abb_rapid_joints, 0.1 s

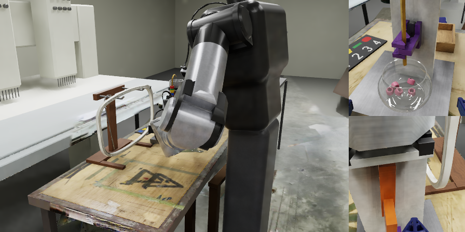R joints -52 -77 78 -93 7 -52 -34, 321 -120 151, 1 95 -31, 100 -1 1, 0. L joints 8 50 -39 -118 -44 -14 26, 254 23 92, 47 -86 -21, -88 -48 0, 96. Camera -344 993 497, 49 -82 -30, -86 -52 0
T_ROB_R: MoveAbsJ [-52.2,-77.3,77.9,-92.6,7.2,-51.5,-33.6], vmax, fine, tool0;
T_ROB_R: g_MoveTo 0.0;
T_ROB_L: MoveAbsJ [8.1,50.0,-39.2,-117.6,-44.3,-14.1,25.8], vmax, fine, tool0;
T_ROB_L: g_MoveTo 95.5;

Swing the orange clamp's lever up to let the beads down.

T_ROB_R: MoveAbsJ [-50.2,-79.3,78.0,-96.1,6.9,-50.6,-35.2], vmax, fine, tool0;
T_ROB_L: g_MoveTo 95.7;
